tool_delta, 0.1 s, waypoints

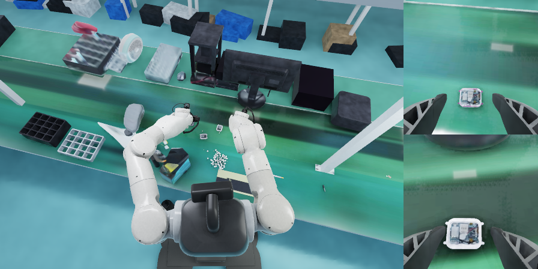R 224 1188 742, 20 85 49, 92 0 -38, 58. L -106 1118 751, 8 82 57, 99 0 -14, 58. Camera 1211, -2 87 49, 100 2 0

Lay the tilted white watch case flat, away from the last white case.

R507500486500500500501 L501501500500500500501
